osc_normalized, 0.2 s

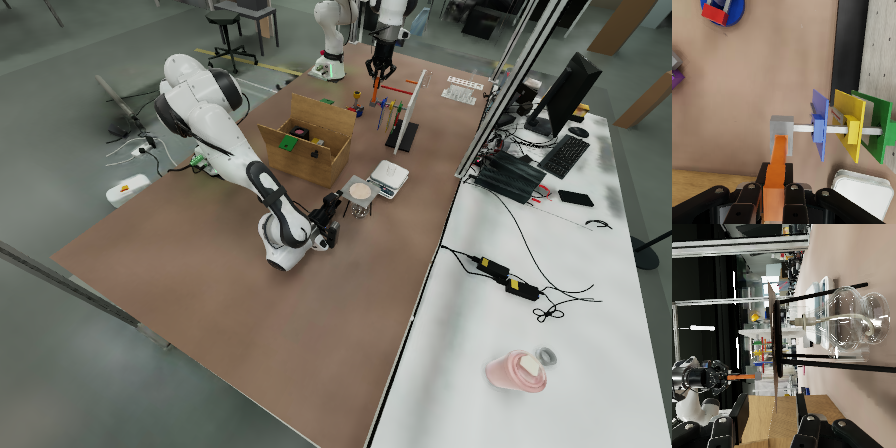R 586 -536 120, 9 100 -2, -2 -2 -100, 45. L 486 -10 299, 0 -8 -100, 99 14 -1, 15. Camera 847 -1159 868, -23 55 -81, 88 47 7

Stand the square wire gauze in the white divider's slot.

[0.006, 0.075, 0.000, -0.006, 0.002, -0.002, -0.03, 0.000, 0.000, 0.000, 0.008, -0.002, 0.004, 1.00]
